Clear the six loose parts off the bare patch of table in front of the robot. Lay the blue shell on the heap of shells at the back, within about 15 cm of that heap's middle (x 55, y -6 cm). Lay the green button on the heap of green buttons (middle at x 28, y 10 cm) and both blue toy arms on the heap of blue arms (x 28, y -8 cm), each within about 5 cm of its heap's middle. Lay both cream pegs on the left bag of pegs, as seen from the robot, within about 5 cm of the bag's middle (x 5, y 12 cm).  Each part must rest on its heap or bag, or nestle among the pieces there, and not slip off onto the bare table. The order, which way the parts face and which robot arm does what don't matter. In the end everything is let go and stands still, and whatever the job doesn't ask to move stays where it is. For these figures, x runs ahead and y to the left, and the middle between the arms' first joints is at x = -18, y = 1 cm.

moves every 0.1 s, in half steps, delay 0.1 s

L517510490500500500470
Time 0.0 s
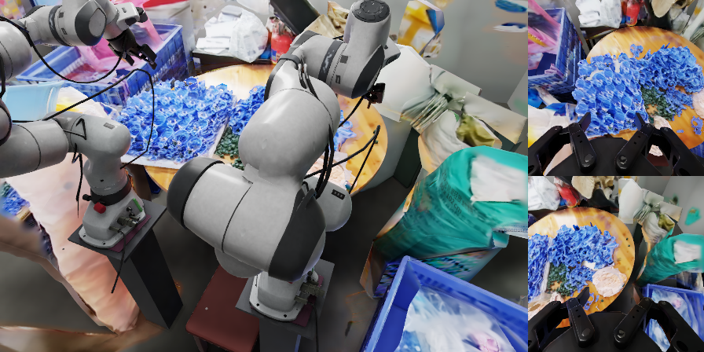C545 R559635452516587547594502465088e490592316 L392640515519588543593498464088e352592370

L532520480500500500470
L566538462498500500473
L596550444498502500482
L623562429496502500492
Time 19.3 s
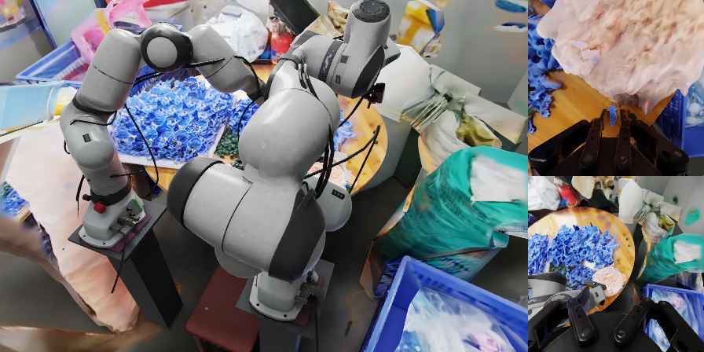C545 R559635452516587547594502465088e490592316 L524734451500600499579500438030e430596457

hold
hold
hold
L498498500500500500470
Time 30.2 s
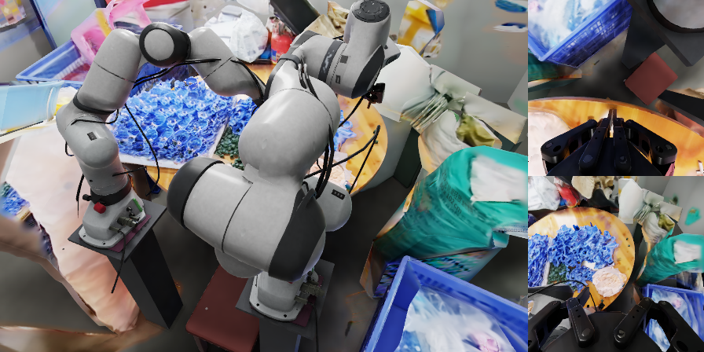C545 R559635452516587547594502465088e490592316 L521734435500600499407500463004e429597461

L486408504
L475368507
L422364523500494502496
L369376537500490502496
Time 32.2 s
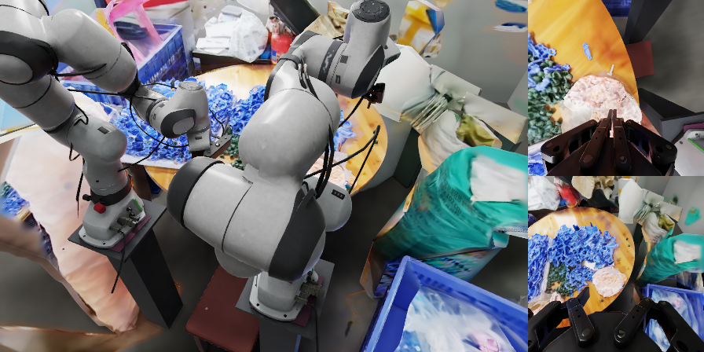C545 R559635452516587547594502465088e490592316 L441716458498600499446498416004e377567406

L496530504
L496522504
L495516507
L495512509
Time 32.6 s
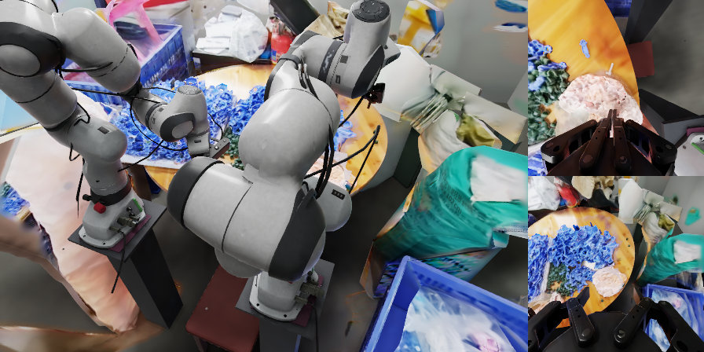C545 R559635452516587547594502465088e490592316 L441719457499600498446498416004e379566410

L495508511
L495506511
L495506509
L495504505
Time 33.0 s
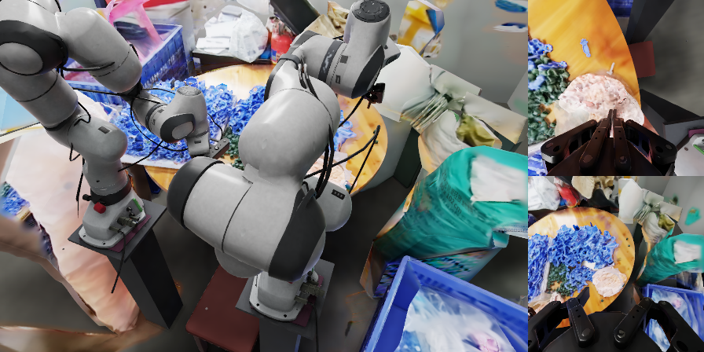C545 R559635452516587547594502465088e490592316 L440720458500600499447499415004e380566411

L496504502
hold
hold
hold
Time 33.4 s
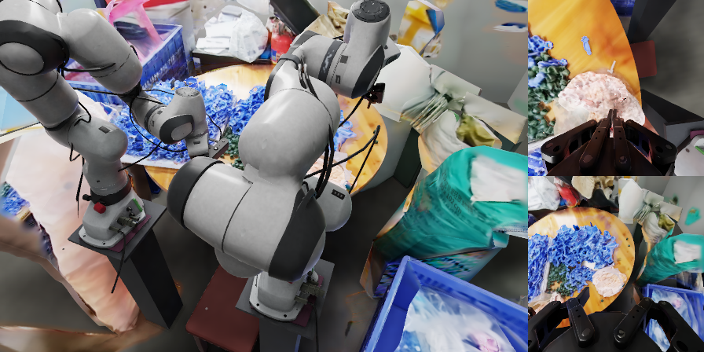C545 R559635452516587547594502465088e490592316 L440720459500600500448500414004e381566412

hold
L502498500500502500526
L502498500500502500526
L502480500500502500524
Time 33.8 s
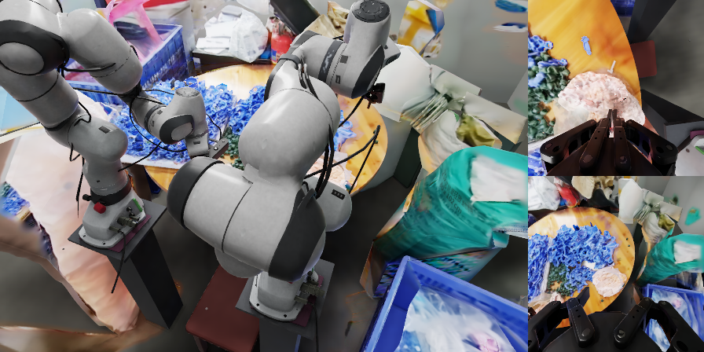C545 R559635452516587547594502465088e490592316 L440720459500600500448500414010e381566411

L504462500500502500515
L528444485500512500506
L553428470500524500500
L590446447500538500500
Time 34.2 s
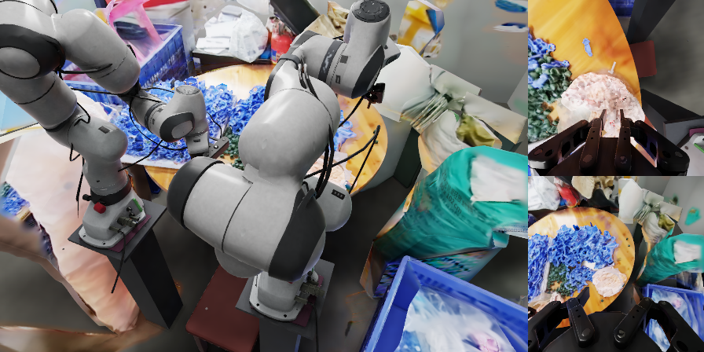C545 R559635452516587547594502465088e490592316 L441717458500600500446500416030e379567409

L615470432500548500500
L609510431498550502500
L601542432495548505500
L573562455492532503500
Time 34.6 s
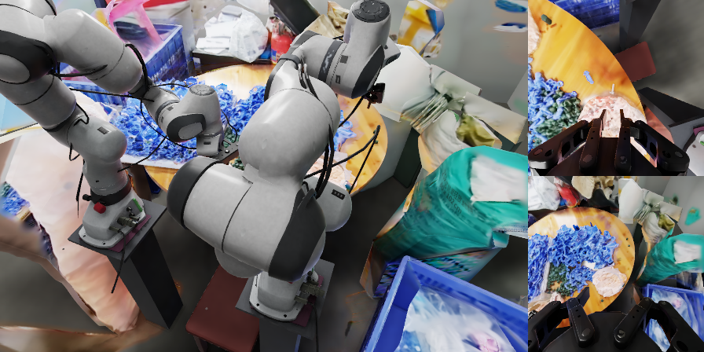C545 R559635452516587547594502465088e490592316 L456713450501600504427503431030e380567409

L553572470490518501500
L536554480488506499500
L526534481488500497500e536506617
L520514484490498497500
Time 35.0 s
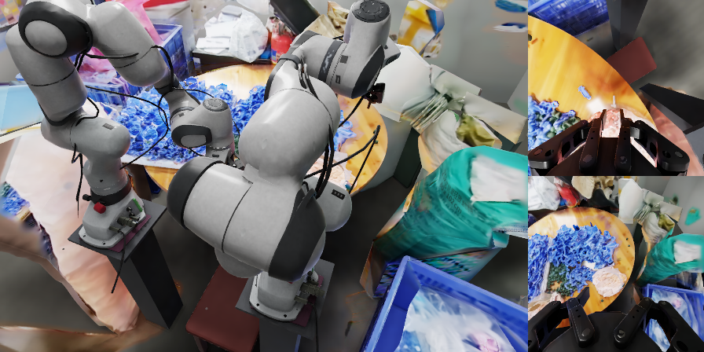C545 R559635452516587547594502465088e490592316 L461722447499600503419501441030e390566426

L515502492
L510496499
L508496503
L505496505
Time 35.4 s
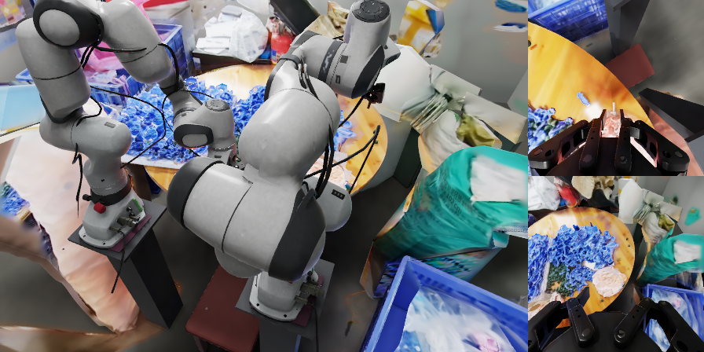C545 R559635452516587547594502465088e490592316 L464723445501600499420500441030e392567433

L501498506
L498500504
L496500502
L496500502
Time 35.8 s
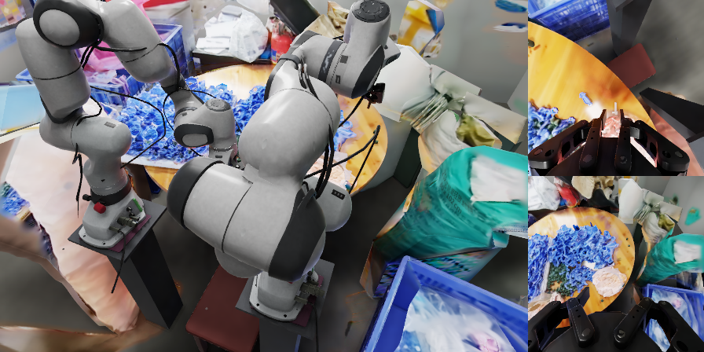C545 R559635452516587547594502465088e490592316 L464723445501600500420501440030e392567433

hold
hold
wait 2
L496518496
L497536494
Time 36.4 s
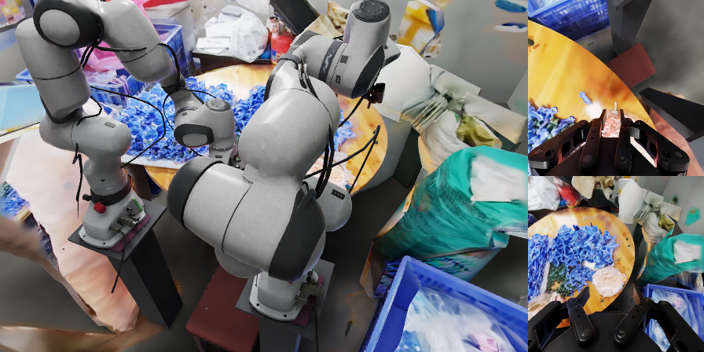C545 R559635452516587547594502465088e490592316 L464723446501600500420501440030e392567435

L499550492e535528611
L502560484490496501500
L507556473488496499500
L511548471488498497500
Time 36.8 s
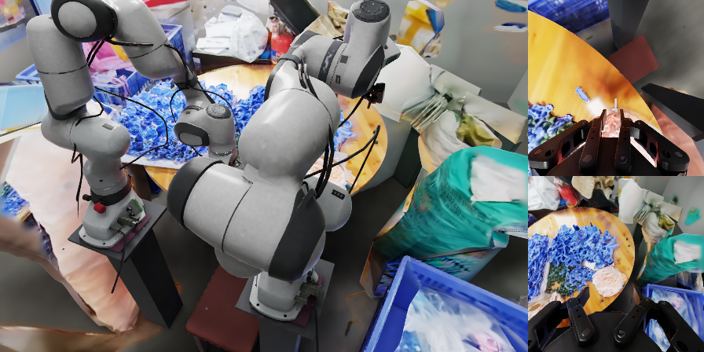C545 R559635452516587547594502465088e490592316 L462728448498600504420501440030e395569444

L513534474492500497500
L514524478494500497500
L512518482495500495500
L510514485495500495500
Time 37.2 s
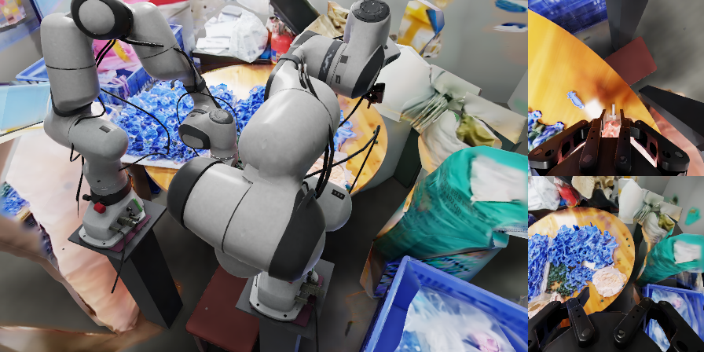C545 R559635452516587547594502465088e490592316 L462732447497600501420499440030e399572451

L508512485495500495500
L508510483
L508508483
L508506483
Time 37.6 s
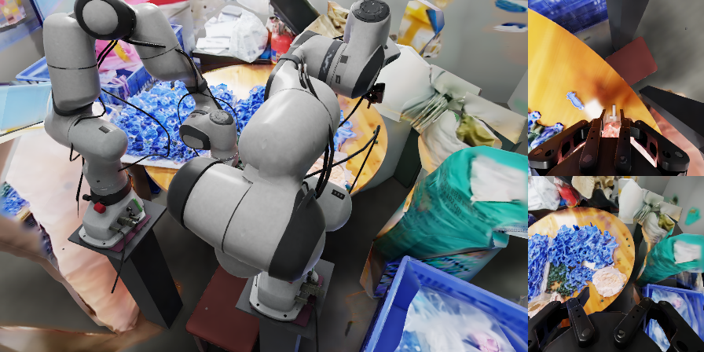C545 R559635452516587547594502465088e490592316 L462733447498600501420499440030e400573452

L508506483
L504506485
L501504490
L500502496
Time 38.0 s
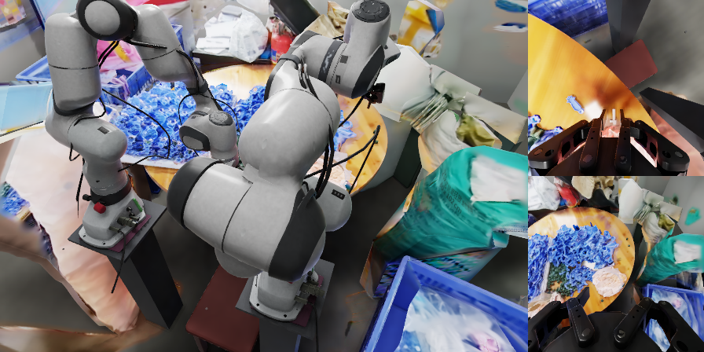C545 R559635452516587547594502465088e490592316 L464734445499600500420499440030e401573453

hold
hold
hold
hold
L498498500502500500470
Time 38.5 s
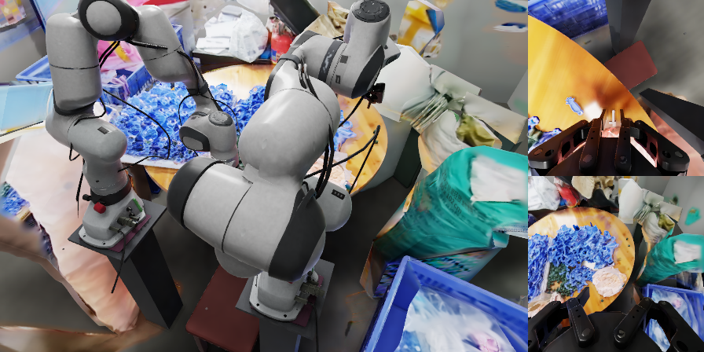C545 R559635452516587547594502465088e490592316 L464734445500600499420499440030e401573453

L498498500502500500470
L498498500502500500473
L498498500502500500482
L498474502502500500492
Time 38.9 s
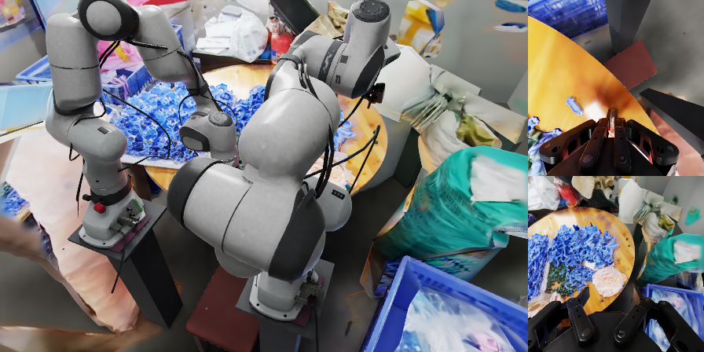C545 R559635452516587547594502465088e490592316 L464734444500600499420499440004e401573452

L498452502
L489406511502496502500
L471372528504494504500
L421366566509486507496e366464167
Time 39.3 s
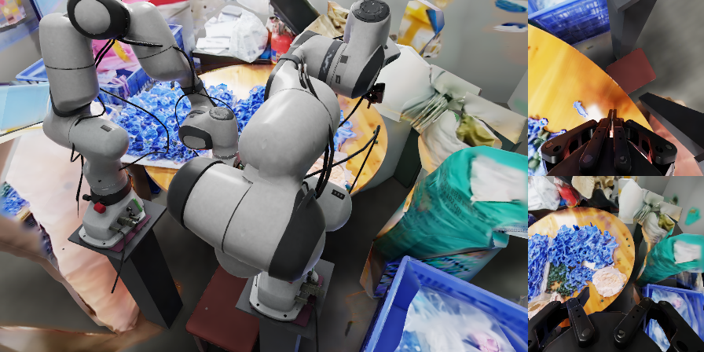C545 R559635452516587547594502465088e490592316 L467728442502600495422499438004e397571447

L380362593511478507496e347486155
L359382603508468503496e353502191
L353400606508460497496e367516238
L377440587507460493496e406518318
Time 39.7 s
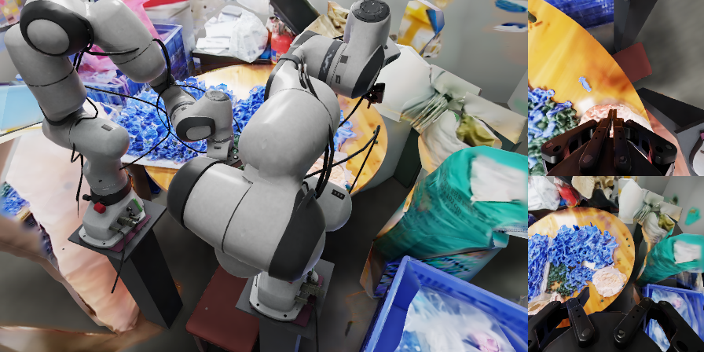C545 R559635452516587547594502465088e490592316 L456718453497600497430495429004e388566423

L404484561507464495496
L440518523502474500496
L470536501496480500496
L489534495494486501496
